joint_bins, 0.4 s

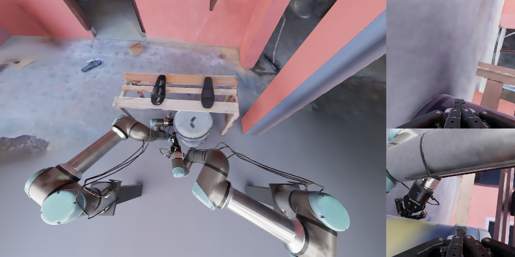R joints 152 0 65 -228 -140 95, 426 161 281, 96 19 -19, 16 18 97, 1. L joints 63 20 51 -216 -132 101, 639 116 47, 22 -88 -43, 34 -34 88, 0. Camera 104 4 1178, 38 1 -92, 1 -100 -1

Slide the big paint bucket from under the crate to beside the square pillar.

127 127 130 126 129 127 0 127 127 130 126 129 127 0
